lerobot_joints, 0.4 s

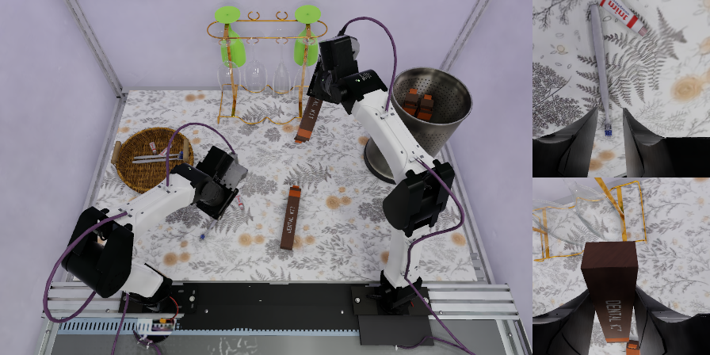R joints 23 112 117 -44 15 31, 493 -118 272, 80 6 -60, -12 -96 -26, 34. L joints -31 83 53 -43 3 4, 228 163 57, 25 -18 -95, -58 -81 0, 25. Camera -171 14 943, 50 1 -86, 1 -100 -1
{"right_j1.pos": 23.3, "right_j2.pos": 111.6, "right_j3.pos": 117.1, "right_j4.pos": -43.9, "right_j5.pos": 15.0, "right_j6.pos": 31.1, "right_grip.pos": 38, "left_j1.pos": -31.4, "left_j2.pos": 82.5, "left_j3.pos": 52.7, "left_j4.pos": -42.5, "left_j5.pos": 2.7, "left_j6.pos": 4.0, "left_grip.pos": 28}

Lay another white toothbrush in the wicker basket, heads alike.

{"right_j1.pos": 16.6, "right_j2.pos": 95.9, "right_j3.pos": 111.8, "right_j4.pos": -32.1, "right_j5.pos": 12.3, "right_j6.pos": 8.9, "right_grip.pos": 27, "left_j1.pos": -30.3, "left_j2.pos": 90.3, "left_j3.pos": 51.3, "left_j4.pos": -38.8, "left_j5.pos": 1.7, "left_j6.pos": 1.7, "left_grip.pos": 28}
